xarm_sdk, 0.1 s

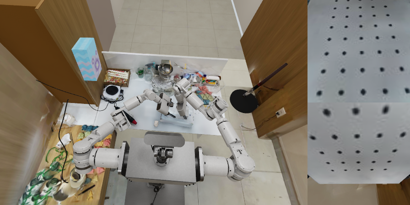R 456 -200 124, -6 -37 -93, 99 -13 -1, 91. L 467 -111 112, -9 -72 -69, -99 12 -1, 92. Camera -142 34 1315, 49 3 -87, 7 -100 1
right.set_servo_cartesian([455.6, -200.4, 123.9, -179.4, 22.2, 82.7])
right.set_gripper_position(825)
left.set_servo_cartesian([467.4, -110.7, 111.5, -179.5, -46.6, -97.4])
left.set_gripper_position(831)

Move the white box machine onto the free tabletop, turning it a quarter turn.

right.set_servo_cartesian([455.8, -200.2, 136.5, -179.5, 22.2, 82.7])
right.set_gripper_position(459)
left.set_servo_cartesian([467.3, -110.4, 126.4, -179.7, -46.6, -97.3])
left.set_gripper_position(460)
